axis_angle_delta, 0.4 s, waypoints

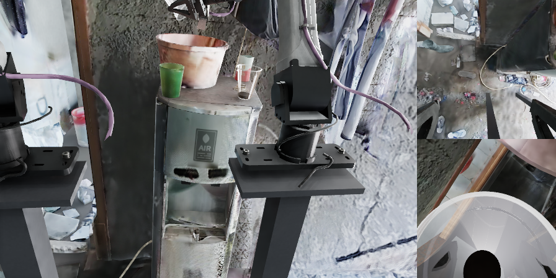R 517 -41 240, 34 91 -24, -80 14 -58, 60. L 277 271 300, 47 -2 -88, 0 -100 2, 90. Camera -412 0 279, 87 -16 -46, -15 -99 7

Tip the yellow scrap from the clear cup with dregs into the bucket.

right position: 0.2 0.0 -0.9; rotation: 0.46 0.63 0.63 1.6; gripper: 5.4
left position: 0.0 0.0 0.0
